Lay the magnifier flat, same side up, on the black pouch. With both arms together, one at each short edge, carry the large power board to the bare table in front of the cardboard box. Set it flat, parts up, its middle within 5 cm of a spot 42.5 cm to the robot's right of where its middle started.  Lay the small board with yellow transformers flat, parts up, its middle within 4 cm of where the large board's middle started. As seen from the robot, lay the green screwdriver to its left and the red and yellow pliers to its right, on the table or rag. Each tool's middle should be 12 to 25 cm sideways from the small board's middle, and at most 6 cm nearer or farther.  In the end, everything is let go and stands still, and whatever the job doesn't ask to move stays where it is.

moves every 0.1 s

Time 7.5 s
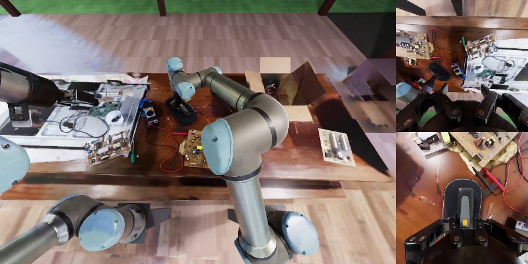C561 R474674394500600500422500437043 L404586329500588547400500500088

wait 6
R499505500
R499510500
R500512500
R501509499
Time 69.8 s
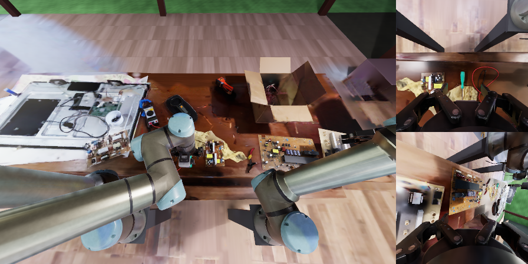C561 R685659328430570517429430497087 L488661305500600499400500501087

hold
hold
hold
hold
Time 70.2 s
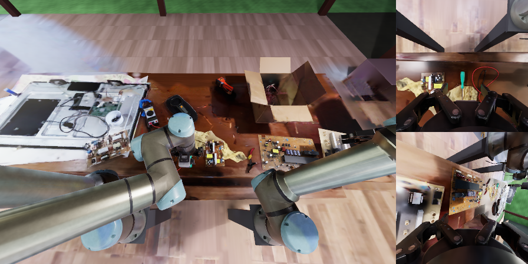C561 R685659328430570517429430497087 L488661305500600499400500501087

done
